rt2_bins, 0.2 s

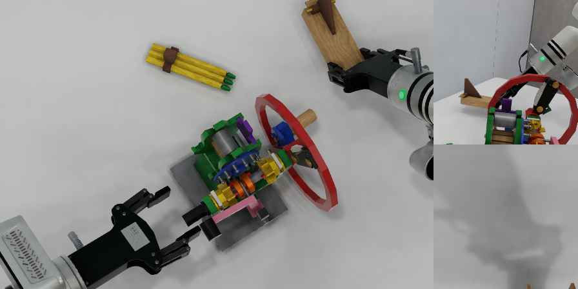R 508 -168 58, 58 27 -77, -34 94 7, 47. L 298 102 155, 46 -84 -29, -85 -51 13, 55. Camera 165 64 935, 27 -3 -96, -11 -99 0

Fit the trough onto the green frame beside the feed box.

0 112 143 162 164 139 118 241 136 120 134 98 160 145 18
